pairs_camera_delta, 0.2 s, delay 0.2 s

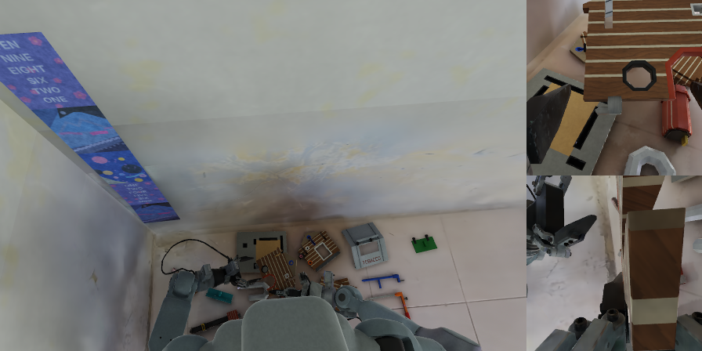R 34 452 1311, -91 6 41, 40 41 82, 8. L -26 369 1347, 88 -7 46, 35 75 -55, 88. Camera 1572, -1 -41 -91

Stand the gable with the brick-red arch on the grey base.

R: rotation rx=+0.0 ry=+0.0 rz=+0.0 grip=-8 | L: position x=-8 y=+0 z=-6 rotation rx=+0.1 ry=+0.1 rz=+0.0
